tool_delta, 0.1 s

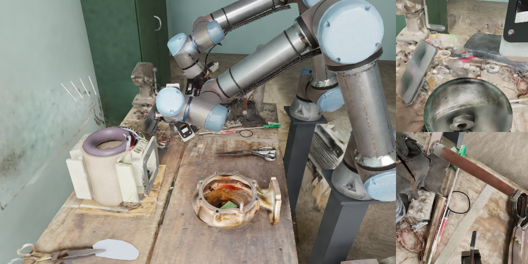R 75 559 1064, 48 87 3, 38 -18 -91, 5. L -81 545 947, -2 64 77, 100 -1 3, 64. Camera 713, 0 53 84, 100 0 0

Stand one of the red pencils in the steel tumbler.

R469532399505471462495 L500500500500500500461
